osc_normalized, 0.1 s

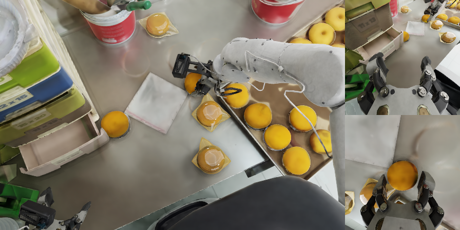R 527 -218 24, 27 32 -91, 76 -65 0, 89. L 329 247 178, 68 -62 -40, -67 -74 -1, 91. Camera 197 23 1001, 26 -12 -96, -42 -91 0

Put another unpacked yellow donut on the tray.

[-0.003, 0.000, -0.011, 0.000, -0.003, 0.010, -0.41, 0.000, 0.000, 0.000, 0.000, 0.000, 0.000, -0.51]
